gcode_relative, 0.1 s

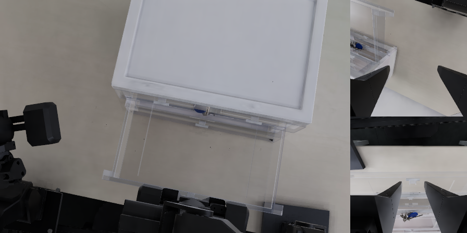R 51 -50 139, 22 0 -98, 6 100 1, 39. L 142 242 223, 27 -23 -93, -21 94 -29, 86. Camera 68 -18 869, 19 3 -98, 14 -99 0

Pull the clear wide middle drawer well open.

T1 G91 G1 X0.1 Y0.1 Z5.8 A-0.2 B-0.1 C-0.1 S43.3
